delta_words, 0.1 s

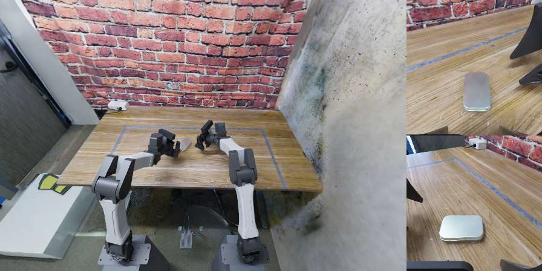R 3 768 694, -79 41 46, 50 1 86, 74. L -151 764 632, 44 44 78, 87 1 -49, 72. Camera 828, 2 71 70, 100 -4 0

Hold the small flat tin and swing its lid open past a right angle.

R down 9 near 4 tipnear 1 L left 2 down 8 near 4 tipnear 1
